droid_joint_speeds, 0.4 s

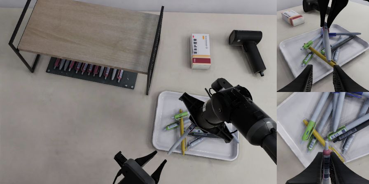R joints 24 99 -63 5 51 62, 302 -151 118, 12 14 -98, -63 -76 -18, 9. L joints -80 108 -29 -44 -56 10, 191 -44 120, 70 -62 -35, -66 -75 -1, 27. Camera 81 0 877, 37 2 -93, 5 -100 0

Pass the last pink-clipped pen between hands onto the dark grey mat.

[-0.01, 0.02, -0.02, -0.01, 0.01, -0.02, 1.00, 0.02, 0.01, 0.02, 0.03, -0.04, -0.01, 0.73]
